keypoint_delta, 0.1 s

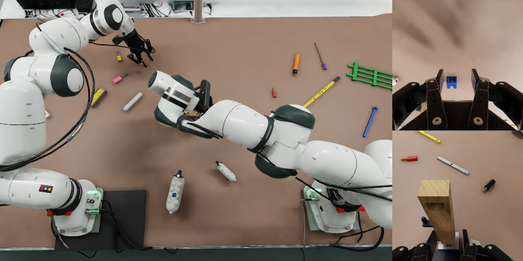R 85 987 454, 71 70 -5, -8 1 -100, 40. L -249 1005 740, 40 86 -32, 63 0 78, 46. Camera 1055, 0 94 34, 100 0 0

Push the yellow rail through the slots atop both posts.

R486491487496504509498504499 L500500500500500500500500499
